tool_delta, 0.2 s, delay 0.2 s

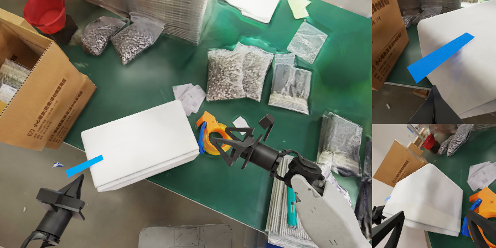R 130 568 125, -81 29 51, 55 70 47, 88. L -255 615 13, 23 43 87, 97 0 -26, 0. Camera 765, 5 96 27, 100 -5 0

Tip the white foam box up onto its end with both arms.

R502482531511499502502 L505491514494505504500
